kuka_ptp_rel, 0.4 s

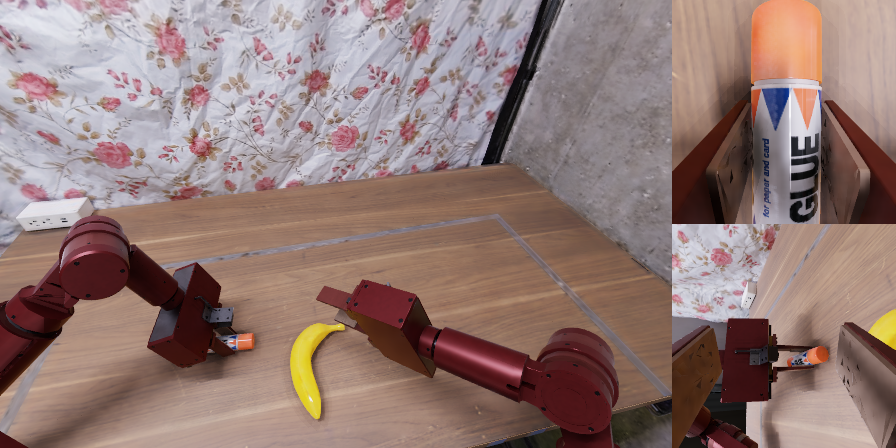R joints 148 -96 -104 -103 39 74 50, 555 -1 156, 57 76 -32, 5 -42 -91, 52. L joints 8 83 -46 -83 -60 102 29, 576 196 18, 4 -36 -93, -99 -10 0, 26. Base. Camera 271 -1 553, 77 0 -64, 0 -100 0

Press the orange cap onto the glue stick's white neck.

R: PTP_REL {A1 -0.09, A2 -0.09, A3 0.11, A4 0.00, A5 -0.03, A6 0.06, A7 -0.18}
R: GRIP(52.0)
L: PTP_REL {A1 0.12, A2 0.00, A3 0.03, A4 0.06, A5 0.07, A6 -0.07, A7 0.07}
L: GRIP(48.0)
